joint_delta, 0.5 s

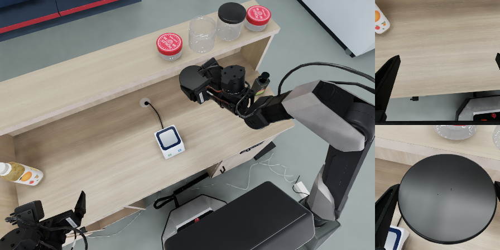R joints 22 104 -54 -45 -10 -7, 500 -192 309, 92 19 -33, 22 -98 4, 100. L joints 0 79 -21 -37 -5 5, 345 314 260, 81 -11 -58, -13 -99 1, 106. Camera 152 27 846, 36 -20 -91, -48 -88 0

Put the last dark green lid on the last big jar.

R387510191816515546459 L500500500500500500501
